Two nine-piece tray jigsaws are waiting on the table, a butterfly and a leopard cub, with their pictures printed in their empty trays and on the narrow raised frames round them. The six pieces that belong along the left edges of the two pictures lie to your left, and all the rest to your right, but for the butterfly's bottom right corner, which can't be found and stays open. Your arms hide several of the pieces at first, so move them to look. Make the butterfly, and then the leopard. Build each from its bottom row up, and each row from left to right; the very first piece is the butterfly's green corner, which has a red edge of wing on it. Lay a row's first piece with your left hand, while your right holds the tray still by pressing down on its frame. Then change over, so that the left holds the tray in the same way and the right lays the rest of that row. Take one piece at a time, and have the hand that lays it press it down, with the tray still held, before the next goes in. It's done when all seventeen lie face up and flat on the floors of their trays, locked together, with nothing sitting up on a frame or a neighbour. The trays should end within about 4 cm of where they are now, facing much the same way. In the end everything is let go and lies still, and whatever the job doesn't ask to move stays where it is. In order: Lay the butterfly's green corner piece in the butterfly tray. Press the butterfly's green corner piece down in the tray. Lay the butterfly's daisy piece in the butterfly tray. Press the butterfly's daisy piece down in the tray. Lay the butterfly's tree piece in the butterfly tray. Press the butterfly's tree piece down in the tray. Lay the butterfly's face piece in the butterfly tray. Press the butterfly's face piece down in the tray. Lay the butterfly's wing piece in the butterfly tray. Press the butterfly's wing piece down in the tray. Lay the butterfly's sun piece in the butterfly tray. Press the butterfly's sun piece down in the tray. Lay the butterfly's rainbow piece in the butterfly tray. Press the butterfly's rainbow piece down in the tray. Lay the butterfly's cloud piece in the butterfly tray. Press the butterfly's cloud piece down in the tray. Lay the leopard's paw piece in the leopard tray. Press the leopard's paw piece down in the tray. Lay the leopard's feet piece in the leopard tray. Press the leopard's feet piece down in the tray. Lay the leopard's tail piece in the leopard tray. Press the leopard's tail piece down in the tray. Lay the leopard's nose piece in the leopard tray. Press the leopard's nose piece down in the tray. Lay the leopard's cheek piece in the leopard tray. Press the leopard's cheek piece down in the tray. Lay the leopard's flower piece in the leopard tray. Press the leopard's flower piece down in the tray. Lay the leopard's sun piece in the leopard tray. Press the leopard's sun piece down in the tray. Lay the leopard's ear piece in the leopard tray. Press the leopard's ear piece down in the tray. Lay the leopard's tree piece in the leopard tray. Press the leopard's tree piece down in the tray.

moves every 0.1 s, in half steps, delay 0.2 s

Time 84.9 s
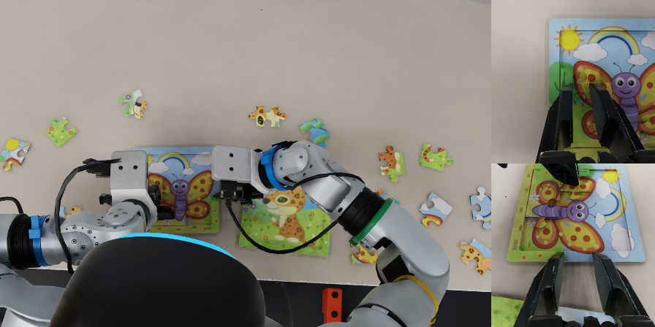C572 R487670293425567498497500600030e552632261 L461669294498582557600500503016e417628262

R507518491493502495500 L496514482492500503500
R507518491493502495500 L495514478490500503500
R507518491493502495500 L495514476490500503500
R507518491493502495500 L495514476490502503500
R507518491493502495500 L497514478490502503500e498494502
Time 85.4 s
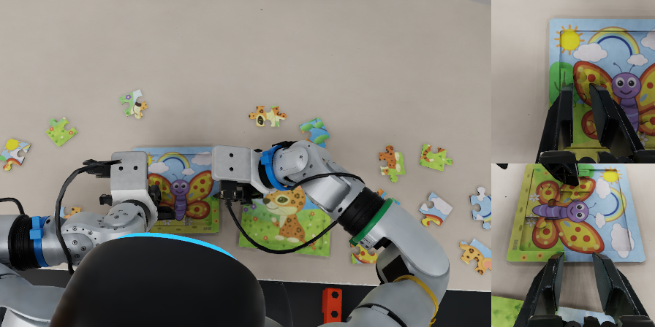C572 R487670293425567498497500600030e552632261 L461669294498582557600500504016e417628262

R507518491493502495500 L498514480490502503500e498494502
R507518491493502495500 L495514478490502503500
R507518491493502495500 L496514480490502501500
R507518491493502495500 L496514480490502503500
R507518491493502495500 L496514482490502503500
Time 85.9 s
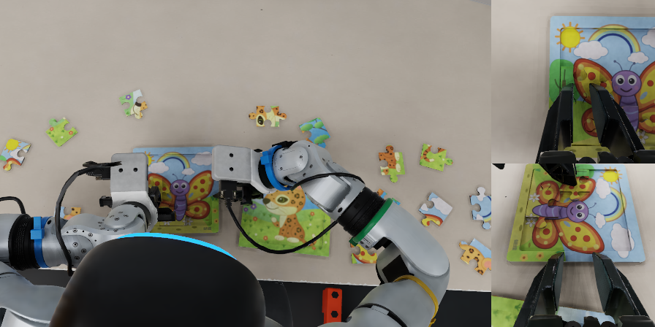C572 R487670293425567498497500600030e552632261 L461669293498582557600500504016e417627262

R507518491493502495500 L496514482490502503500
R507518491493502495500 L496514482490502503500
R507518491493502495500 L496514482490502503500
R507518491493502495500 L496514482490502503500
R507518491493502495500 L496514482490502503500
R507518491493502495500 L496514482490502503500
R507518491493502495500 L496514482490502503500
R507518491493502495500 L494502497496500502500
R507518491493502495500 L491488511500500502500
R507518491493502495500 L491480509500506502500
R507518491493502495500 L495472507502510500500
R500502498498500498500 L500480500504526498500
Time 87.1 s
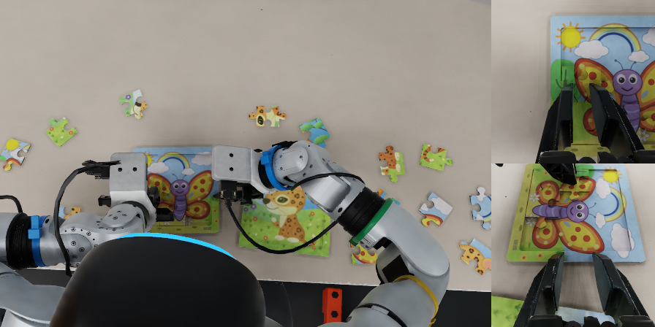C572 R487670293425567498497500600030e551632261 L461669294498582557600501503016e416625262

R493486507500498500500 L502488500504538498500
R495474505500504500500 L498496498506546499513
R496464502500510500500 L500496500508550497513
R511452495502524500500 L500498498508550497508
R527446489502534500500 L498496500508550497500
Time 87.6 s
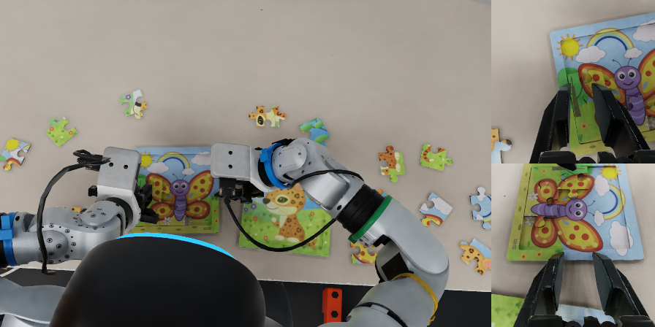C572 R488669294427568498499502600030e552631261 L459666294511581558598501481025e412615260

R550460480502540498519 L496498502508548497500
R559474475502540498519 L495498505508546499500
R544482482502528500511 L497498504506532499500
R544482484504526500500 L492498503504532500500
R552484483504530500500 L490500501504536498500
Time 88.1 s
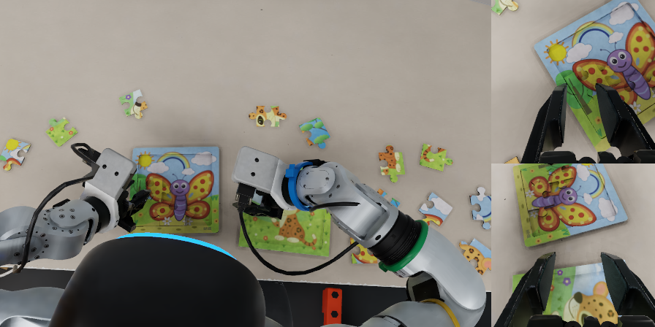C572 R498664290432572517527502596048e560628252 L459666293534577554585499448029e410604255

R548488484504526500500 L488500503504528500500
R547484486504528501500 L490500503506530499500
R555484485504532500500 L492500503506534497500
R547486486504526500500 L489500505504528500500
R543480491506526501500 L489498505504530500500
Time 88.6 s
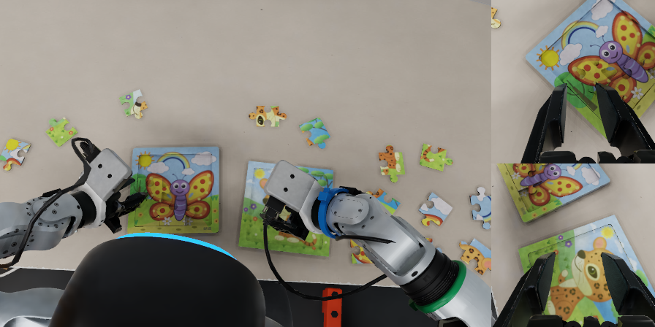C572 R511664285440574531548503588048e566624239 L459666293548575545570499428029e410601253

R553482489506532501500 L486498504504534498500
R547484490504528500500 L487498508506528499500
R546478496508528499500e500470448 L487500506506528497500
R556480495508532499500e493476442 L490500503503534496500
R550486494506528497500 L491498505504528498500
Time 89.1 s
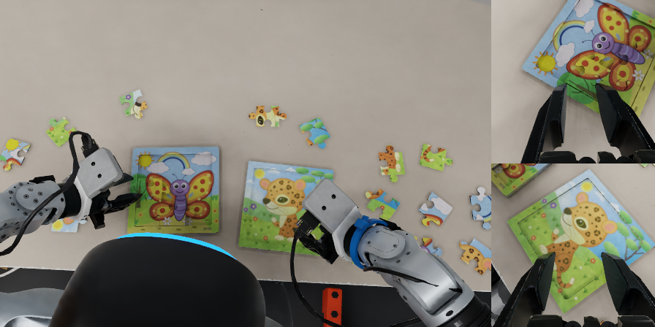C572 R524664280451576542567503574048e568616225 L458666293560573534550499414029e410600253

R555478503510528497500 L487498506504528500500
R562480496506532497500 L489496507504534498500
R553488491504528498500 L489496511506528497500
R560486493503528496500 L489494511505528495500
R567490486501532496500 L489494509503532496500
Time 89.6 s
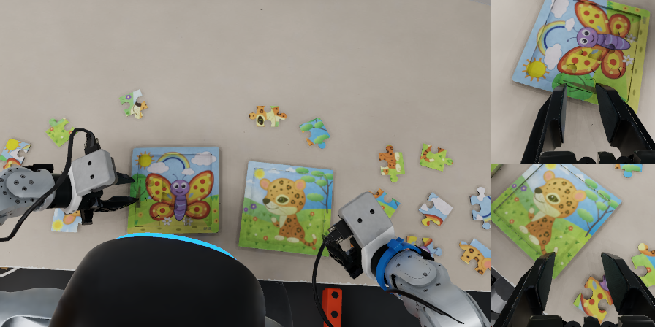C572 R536663276464578552583502555048e566613213 L457666292569570518527498404029e410603254

R557494487500528498500 L491494511503526496500
R563494488500530496500 L489496511504520500500
R568496482498534496500 L491496509504518500500
R558498481496530499500 L495496511504514498500
R558496483498530498500 L494494513504506500500
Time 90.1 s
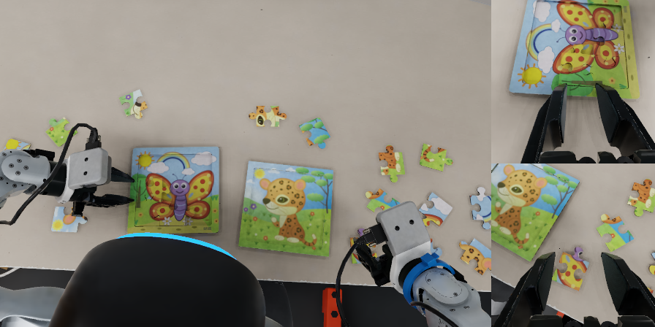C572 R549662273478578558593500536048e562614205 L456666291574568503506497400029e410608256

R558498481496530500500 L494492513
R558498479496530500500 L496492513
R548506484496528500500 L497492512504496500500
R539512487498526500500 L497492512504496500500
R533516488498524500500 L497494510
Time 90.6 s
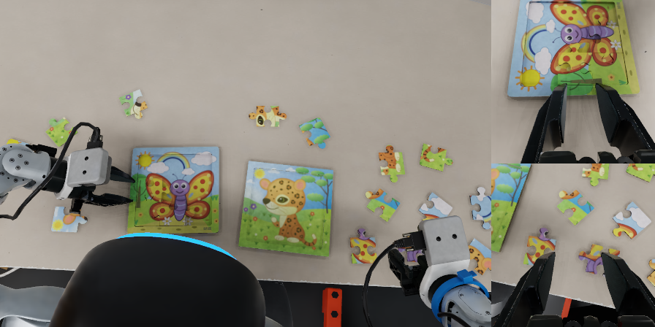C572 R561662269491580559599500515048e559614201 L456667291574567499500497400029e410610257

R523518487496520500500 L497494508
R519514490496516500500 L499496506
R511510491498510500500 L500498504
R511512493498510502500
R511514493498512502500
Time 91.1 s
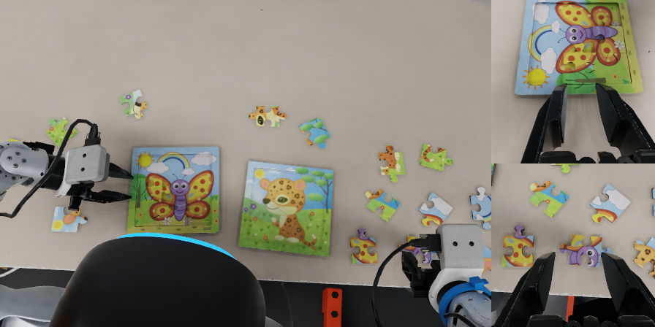C572 R567664267500581558600500500048e559616200 L455666292574567500502499400029e410609257

R511516495498514500500
R509514493498514500500
R505510493498510500500
R501506494
R500504496e502490500
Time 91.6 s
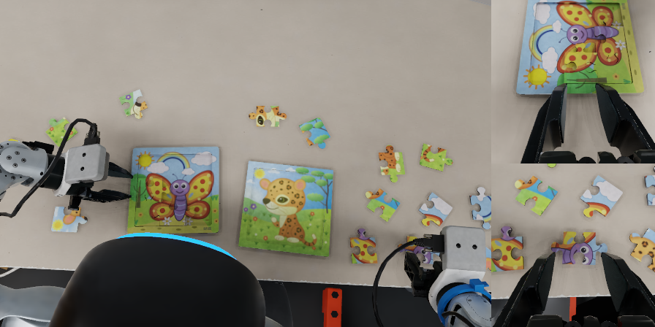C572 R569666267505582558600500492048e558617200 L455666293574567501502499400029e410609257

R500502496e502490500
hold
hold
hold
hold
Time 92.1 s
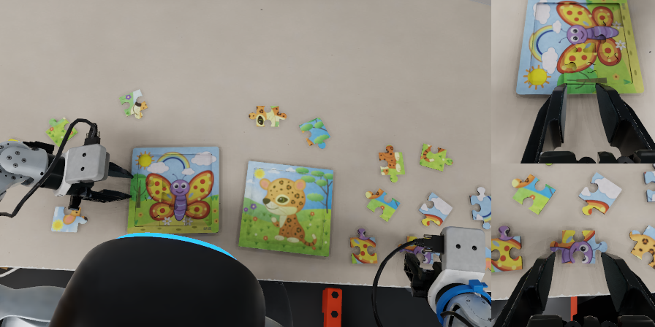C572 R569667266505582557600500491048e558617200 L455666293574567501502499400029e410609257

hold
hold
hold
R502506500 L500500498
R502512500 L502500498
R500512498 L502508498
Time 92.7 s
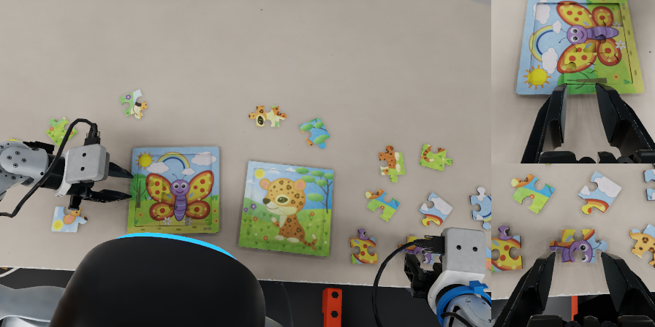C572 R569667266505582557600500491048e558617200 L455666293574567501502499400029e410609257

R500506498 L500516498
R498510500 L498520498
R498518500 L496520497
R500524496498498502500 L493518493
R499526492496500502500 L491518489497502504500
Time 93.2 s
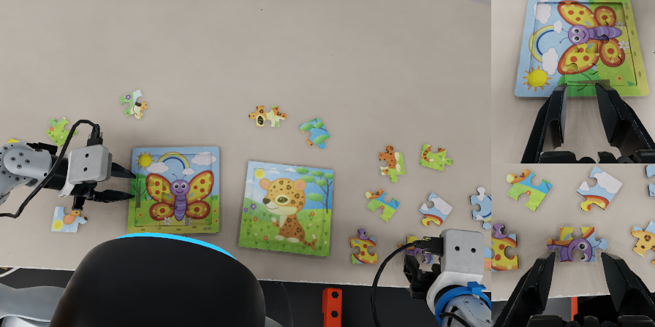C572 R570669266506582557600500490048e558617200 L456668293575566501502499400029e410611257

R499518494 L490518487495502507500
R495512495 L490518485493500507500
R495510491494500501487 L490518487493500507500
R495510491494500503487 L490516487493500507500
R495510491494498503491 L490516487493500507500
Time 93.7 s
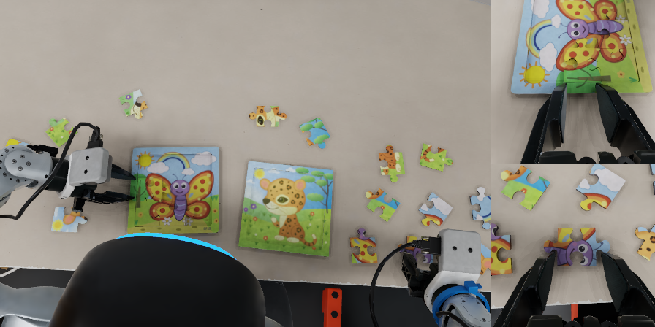C572 R570671267506581558600500490046e558618200 L456669293575567501502499400029e411612258

R495510491494498503495 L490516487495500505500
R495508491 L490516487495500505500
R495508493 L490516487495500505500
R497500494498500500506 L492516487493500507500
R498494496 L493514489493500507500
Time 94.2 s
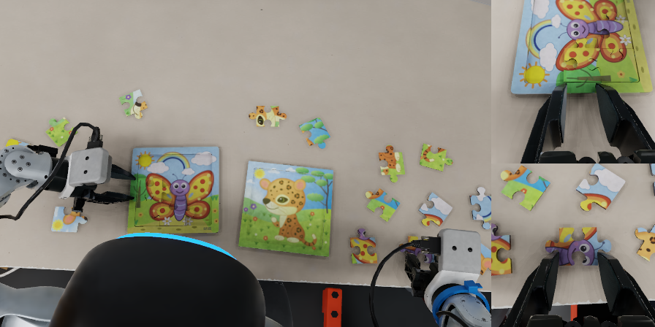C572 R570671267506581558600500491039e558618200 L456669293575566501502500400029e411612258

R498492498 L493514489493500505500
R498486500 L491514489495498505500
R498482502 L493514489495498505500
R500478504 L493514489495500505500
R501474510 L493514489495500505500
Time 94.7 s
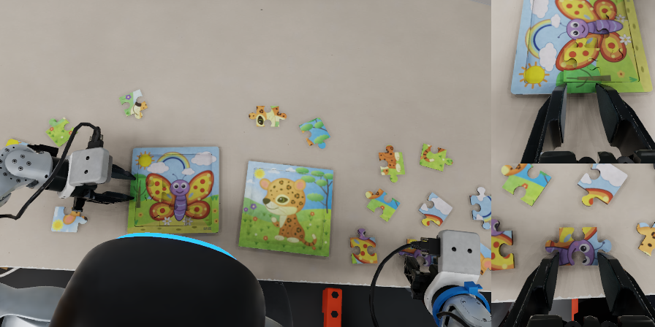C572 R569671265505583556600501490039e558618200 L456669293574567501502500400029e411612258

R501480510 L491514489495498505500
R501484508 L493514489495498505500
R503490508 L493514489495500505500
R503490508 L491514489493500505500
R501492508 L491514489493500505500
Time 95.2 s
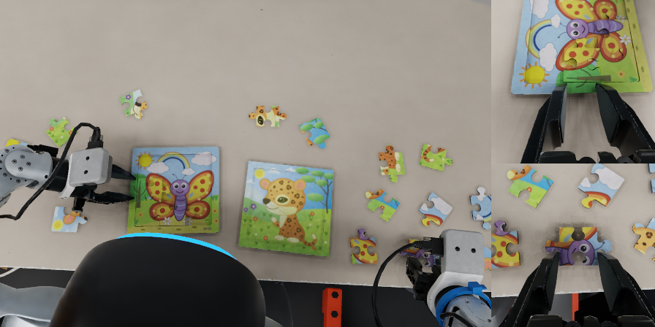C572 R569669265505583555600501490039e558617200 L456669293574567501502500400029e411612258

R501492508 L493514489495498505500
R501494508 L493514489495498505500
R501494506 L493514489495498505500
R500496504 L491514489495498505500
L491514489495498505500
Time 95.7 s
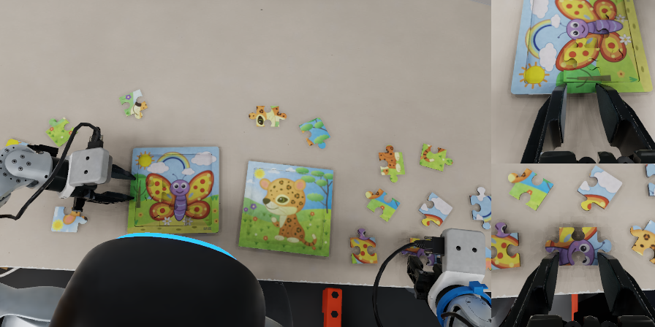C572 R570668266505583556600500490039e558616200 L456669293574567501501500400029e411612258

L491514489493498505500
L491514489493498505500
L493514489493498505500
R480488504500488500500 L493514489495498505500
R463474511500476500500 L493514489495498505500
R438474518500466500500 L491514489493498505500
R426482519500462502500 L491514489493498505500
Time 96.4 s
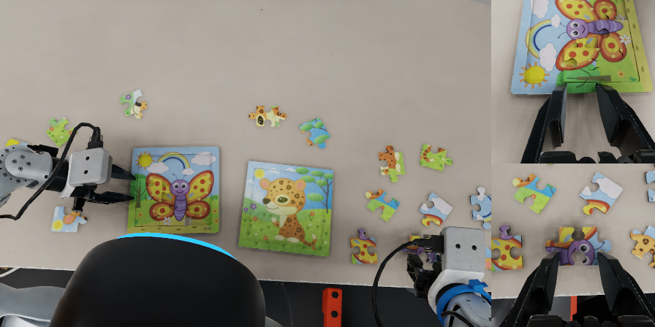C572 R568666267504582557600500494039e559616200 L456669293574567501501500400029e411612258

R430490517500468502500 L491514489493498505500
R427498515498468502500 L493514489495498505500
R421502516498466502500 L493514489495500505500
R427506513496470502500 L493514489493500505500
R427508511496470502500 L491514489493498505500
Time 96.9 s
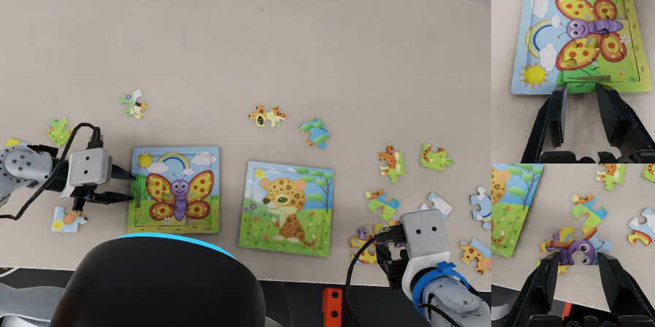C572 R553662272489581557598499521039e562613205 L456669293574567501501500400029e411612258

R421508514496468502500 L493514489493498505500
R429508511496470502500 L493514489495498505500
R427510509494470503500 L493514489495498505500
R424510507494470503500 L491514489495498505500
R428510505494472503500 L491514489493498505500
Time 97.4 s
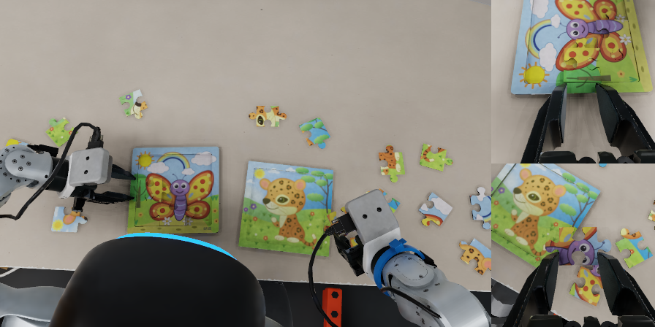C572 R538662277476581553589498545039e567612216 L456669293574567501501500400029e411612258

R427518499491472505500e507510570 L491514489493498505500
R425522499488470503500e501548574 L493514489493498505500
R433526492486472502500 L493514489495498505500
R436532486482470498500 L493514489495498505500
R437524498485468494500 L491514489493498505500
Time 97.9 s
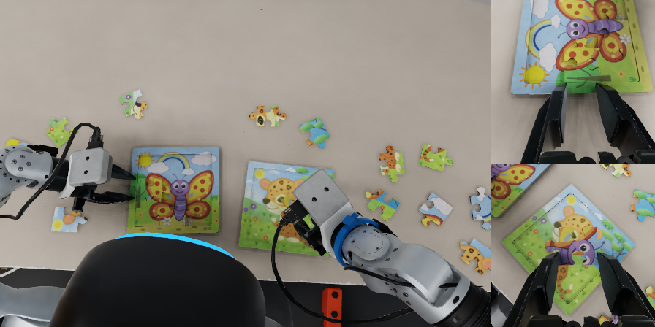C572 R520659283461578549575497566039e568613232 L456669293574567501501500400029e411612258

R440516505491470495500 L491514489493498505500
R444520503491470493500 L491514489493498505500
R438516508493468495500 L493514489495498505500
R439510514495470495500 L493514489495498505500
R441512515495470495500 L493514489495498505500
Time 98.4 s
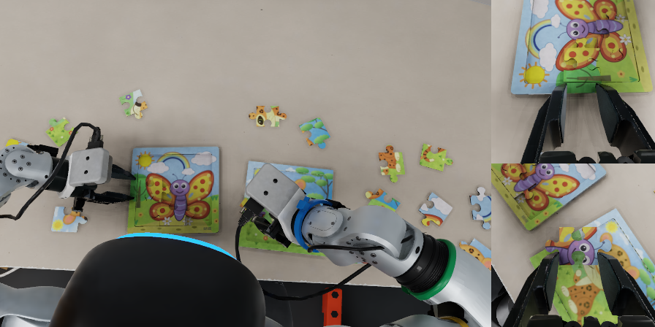C572 R505662284451580534558501582039e563624249 L456669293574567501501500400029e411612258

R438510518497468494500 L491514489493498505500
R440508519500470496500 L491514489493498505500
R440508521499470494500 L491514489493498505500
R440508521501470494500 L493514489495500505500
R438504524501470496500 L493514489495498505500
